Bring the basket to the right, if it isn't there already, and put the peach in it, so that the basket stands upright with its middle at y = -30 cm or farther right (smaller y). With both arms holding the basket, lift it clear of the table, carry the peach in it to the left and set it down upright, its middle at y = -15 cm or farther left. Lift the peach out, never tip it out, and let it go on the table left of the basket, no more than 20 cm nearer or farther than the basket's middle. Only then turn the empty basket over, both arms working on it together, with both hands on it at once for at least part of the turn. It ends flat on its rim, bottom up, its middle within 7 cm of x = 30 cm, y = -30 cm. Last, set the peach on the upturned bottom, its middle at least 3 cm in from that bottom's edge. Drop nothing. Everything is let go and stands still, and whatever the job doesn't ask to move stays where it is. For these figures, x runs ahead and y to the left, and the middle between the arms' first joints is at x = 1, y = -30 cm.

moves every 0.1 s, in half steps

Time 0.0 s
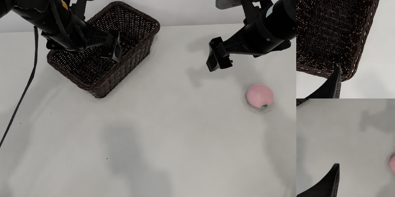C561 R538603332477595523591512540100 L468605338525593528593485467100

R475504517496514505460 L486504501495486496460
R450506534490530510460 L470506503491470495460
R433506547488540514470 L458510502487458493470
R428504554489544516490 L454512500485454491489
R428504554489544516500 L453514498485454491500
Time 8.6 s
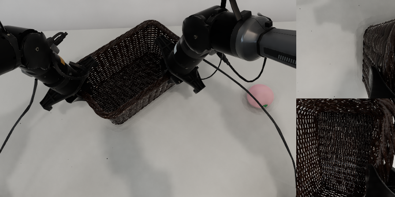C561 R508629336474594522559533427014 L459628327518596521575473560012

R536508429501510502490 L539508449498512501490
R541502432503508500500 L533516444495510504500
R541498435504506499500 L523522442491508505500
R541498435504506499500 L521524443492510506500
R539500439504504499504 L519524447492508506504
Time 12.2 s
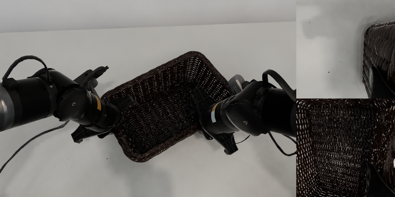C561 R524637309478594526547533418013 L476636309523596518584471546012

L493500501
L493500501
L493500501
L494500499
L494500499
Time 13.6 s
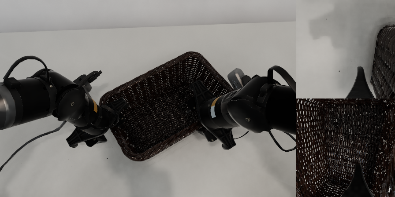C561 R522633311475592529545538420045 L473639307519597514582477553045

R512524486492500493500 L519484511509510495500
R512522486492500493500 L517484509509508495500
R510518487494500495500 L516484511508506497500
R520470480496498495540 L505452504505504496510
R531422471496496495540 L491424495503502498510
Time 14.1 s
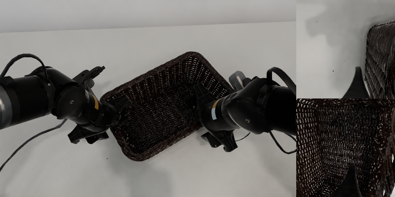C561 R524633309477593527546535419070 L475634308522596518583472548052

R551418488497492492528 L468426485500500500505
R563432512495490491509 L450446481
R568448528495486491500 L441462483495496504500
R544464521498490497500 L459478486497496502500
R545474526498488497500 L454490483494494502500
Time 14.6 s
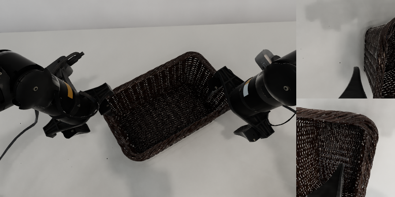C561 R537623311482596522554528421088 L467622307521596520583472547054

R554478534496488495500 L444496483494494502500
R566478545497484492500 L430498481494494502500
R546486533496488495500 L447504481493496501500
R546494533496488495500 L471508482493498501500
R552498538496488495500 L488510484493498501500
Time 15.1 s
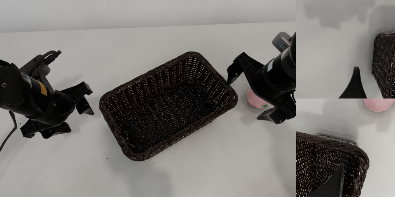C561 R549621318486597518562523425088 L458620307520596520583472549054

R564498546495486494500 L493510485493498501500
R545496536498488497500 L496510485493498501500
R544504537498488497500 L496508485493498501500
R549514540496488495500 L496508485493498501500
R554518547495486494500 L497508487494498499500
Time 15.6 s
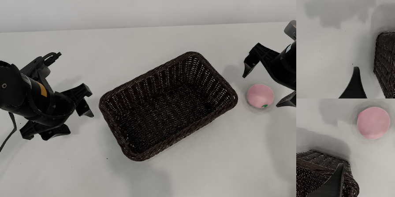C561 R560624326489599513569517430088 L458621305520596518583473549054

R541514536496490495500 L498506491
R525518526498490497500 L498502497
R516524521499492498500
R514526517500494497500
R510522520503496498500
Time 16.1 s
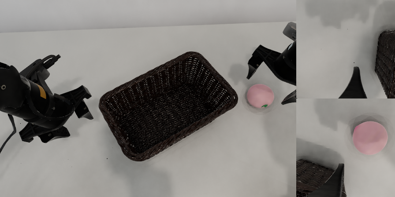C561 R565630329491599508573512433088 L457621305520596518582474550054

R509518521504496499500
R511516517
R509514515502496499500
R508512514
R507512512
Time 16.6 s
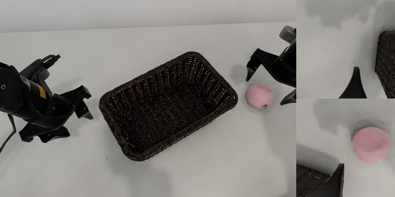C561 R566634331491599507575511435088 L457621305520596518582474550054

R507508515504498499500
R505504514
R504500512
R505496509
R505496509
R505496509
R505496509
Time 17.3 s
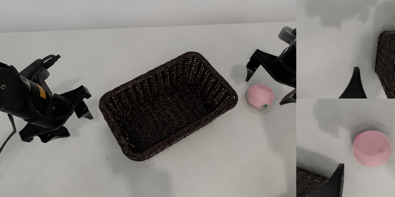C561 R566636332491599507575511435088 L457621305520596518582474550054

R503496508
R502496506
R501496504
R501496504
R500496503
R500498503
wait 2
R503528508
R507556512
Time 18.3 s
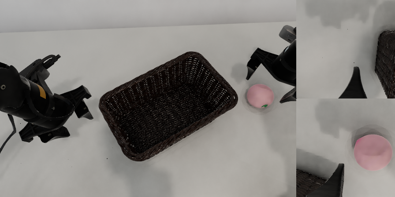C561 R567636333491599509576512436088 L457621305520596518582474550054

R507556509
R503552500
R496546495
R494544492
R493542491
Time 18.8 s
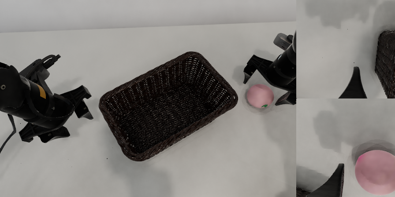C561 R568646336492599510576512436088 L457621305520596518582474550054

R494530489496502501495
R493518488496500501495
R493512488496500501490
R493510488496502501490
R493510488496502501490
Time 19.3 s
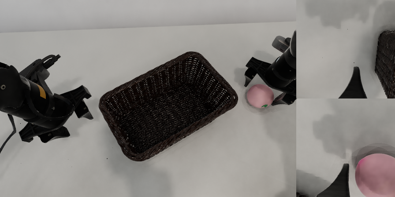C561 R568648336493599510576512436074 L457621305520596518582474550054

R493510488496502501490
R494508489496500501490
R495506491497500502490
R498502494498500501490
R498502497498500501490
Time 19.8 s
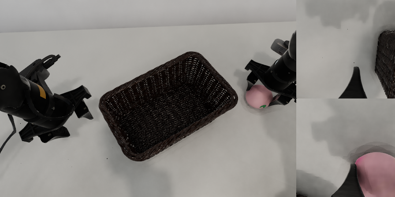C561 R568649335492599509576512436056 L457621305520596518582474550054

R499500498500500500490
R500500500500500500490
R500500500500500500495
R500500500500500500495
R504450495500496500495
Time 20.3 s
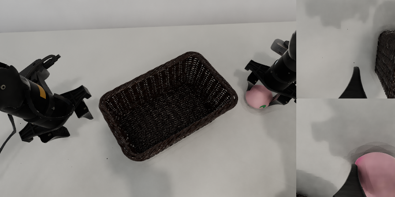C561 R568648335492599509576512436055 L457621305520596518582474550054

R506402488500490500505
R494366482502476499500
R481350482503464498500
R452366477504456495500
R424382471504452495500
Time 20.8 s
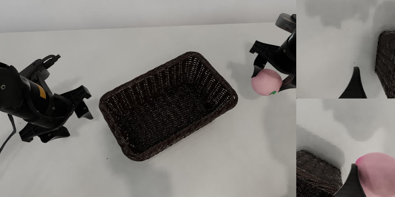C561 R564627332490599508584513448055 L457621305520596518582474550054

R443426479502466496500
R474458490502482496500
R500480500502494496500
R505484504
R506484505
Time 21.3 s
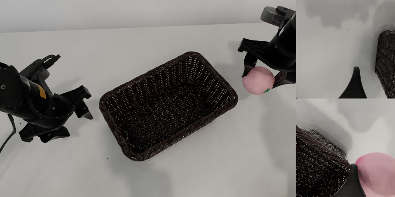C561 R556619329490599506591512460055 L457621305520596518582474550054

R505484506
R505488504
R504492502
R501496502
hold
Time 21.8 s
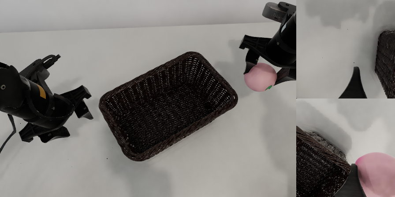C561 R557617330491599508591511461055 L457621305520596518582474550054

hold
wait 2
R472490494500490500500
R445480487502480499500
R433476486502478499500
R428488485502478499500
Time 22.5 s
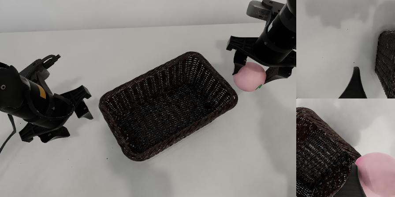C561 R548614329491599508595511471055 L457621305520596518582474550054

R424502483502478499500
R422510485500478500500
R419518487500478500500
R417526488502478499500
R419528490503478500500
